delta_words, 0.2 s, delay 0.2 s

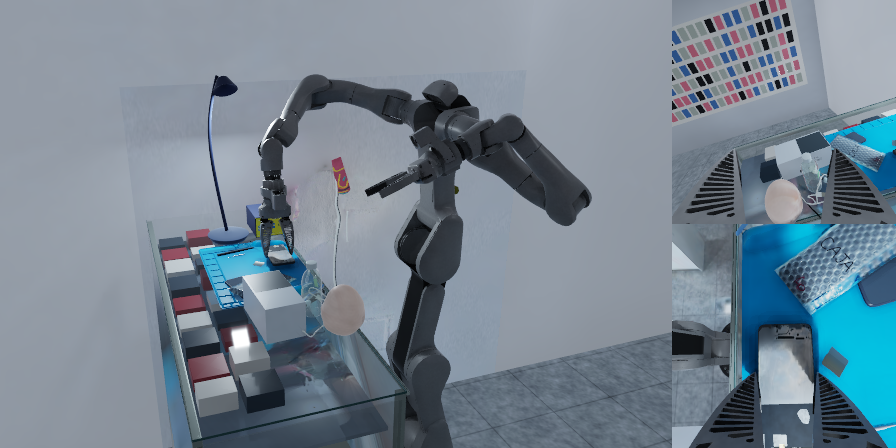R -188 764 1826, 6 98 -21, -95 -1 -30, 73. L 103 456 1483, -88 37 -30, -22 26 94, 119. Camera 793, 0 34 94, 100 0 0

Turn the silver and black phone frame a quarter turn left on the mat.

R right 3 down 7 away 1 ccw 2 close 5
